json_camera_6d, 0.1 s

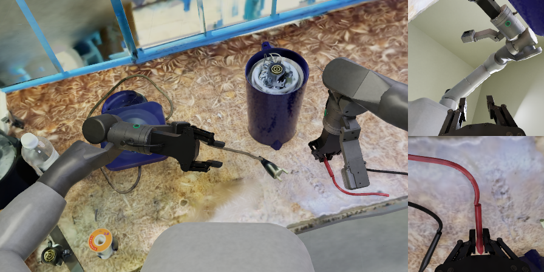R 281 49 923, 8 52 85, -98 21 -4, 11. L 26 35 770, 94 18 -29, 11 -97 -23, 33. Camera 845, -9 -55 -83
{"right": {"position": [0.281, 0.049, 0.923], "rotation": [0.197, 0.831, -0.520, -0.978, 0.207, -0.039], "gripper": 0.011}, "left": {"position": [0.026, 0.035, 0.770], "rotation": [0.325, -0.187, 0.927, 0.109, -0.966, -0.234], "gripper": 0.033}}

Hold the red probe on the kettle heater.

{"right": {"position": [0.265, 0.036, 0.899], "rotation": [0.137, 0.843, -0.520, -0.991, 0.122, -0.062], "gripper": 0.000}, "left": {"position": [0.026, 0.035, 0.770], "rotation": [0.324, -0.186, 0.928, 0.109, -0.967, -0.232], "gripper": 0.033}}
